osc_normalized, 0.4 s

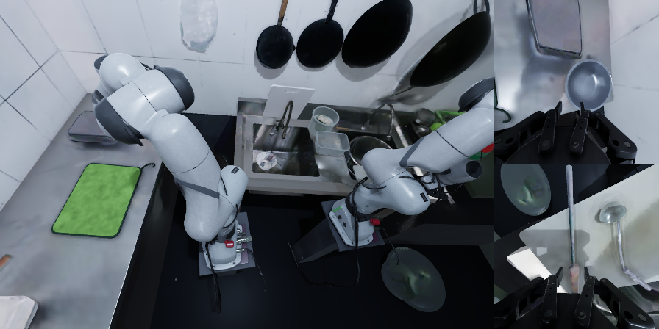R 116 -788 327, 29 -21 -93, 54 84 -2, 48. L 617 654 509, 35 1 -94, 90 -29 34, 44. Camera -259 311 1274, 53 -16 -83, -17 -98 8

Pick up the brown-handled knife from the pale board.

[0.000, -0.002, -0.003, 0.000, 0.000, 0.000, -0.09, 0.000, 0.000, 0.000, 0.000, 0.000, 0.000, 0.00]
